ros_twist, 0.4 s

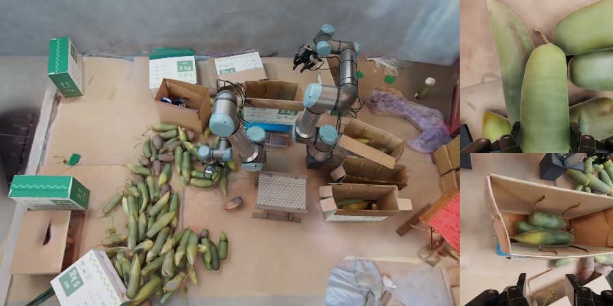R 434 -64 470, -11 40 -91, 7 92 39, 50. L -56 439 83, 15 -23 -96, 25 95 -19, 57. Camera -949 364 2039, 45 0 -89, 0 -100 0

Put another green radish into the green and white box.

right_twist: {linear: {x: 0.000, y: 0.000, z: 0.000}, angular: {x: 0.00, y: 0.00, z: 0.00}}
right_gripper: {position: 0.050}
left_twist: {linear: {x: 0.029, y: 0.084, z: 0.242}, angular: {x: 0.02, y: 0.02, z: -0.09}}
left_gripper: {position: 0.018}
